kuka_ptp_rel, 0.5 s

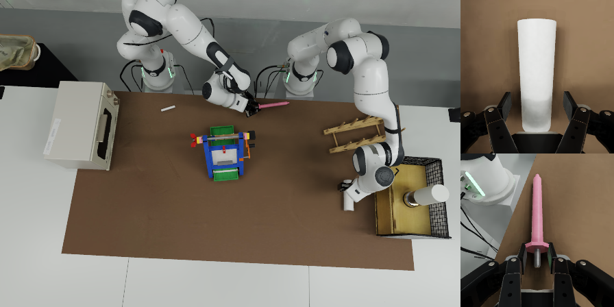R joints 45 14 18 -134 101 159 -133, 226 152 17, -14 69 -71, 98 20 0, 32. L joints 24 29 -12 -100 8 127 15, 633 577 29, 0 -1 -100, -5 -100 1, 72. Camera 875 42 1449, -27 -1 -96, -4 100 0

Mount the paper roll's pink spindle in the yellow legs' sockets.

R: GRIP(0.0)
L: PTP_REL {A1 -0.02, A2 0.20, A3 0.08, A4 -0.27, A5 0.02, A6 0.48, A7 -0.02}
L: GRIP(71.6)
